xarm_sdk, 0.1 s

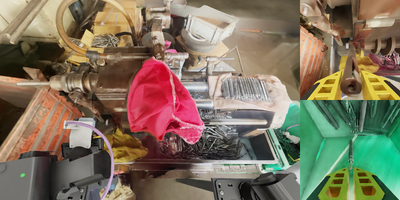R 130 -748 -247, -49 -2 -87, 1 -100 2, 4. L 149 191 82, 67 3 -74, -1 -100 -5, 26. Camera 48 1 539, 48 1 -88, 1 -100 -1
right.set_servo_cartesian([130.1, -748.2, -247.0, 179.0, 29.3, -0.1])
right.set_gripper_position(39)
left.set_servo_cartesian([148.9, 190.6, 82.1, -175.9, -42.1, -3.5])
left.set_gripper_position(236)

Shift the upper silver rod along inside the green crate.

right.set_servo_cartesian([123.5, -747.7, -250.7, 179.3, 30.8, 0.6])
right.set_gripper_position(12)
left.set_servo_cartesian([149.0, 190.6, 82.0, -176.0, -42.2, -3.4])
left.set_gripper_position(0)
